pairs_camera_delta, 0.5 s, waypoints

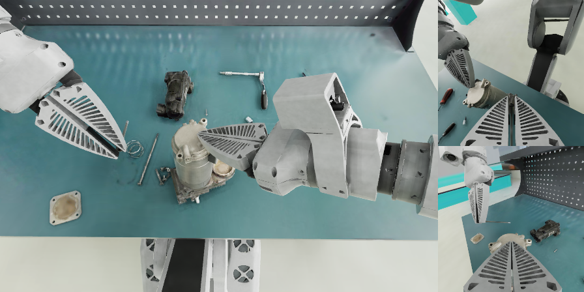R -22 -13 361, -77 -14 62, 53 -67 51, 0. L -165 2 344, 56 65 50, -77 64 3, 10. Camera 546, 0 -45 -90

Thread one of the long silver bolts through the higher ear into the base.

L: position x=+16 y=-30 z=-53 rotation rx=-13.3 ry=+1.4 rz=-17.5 grip=-10
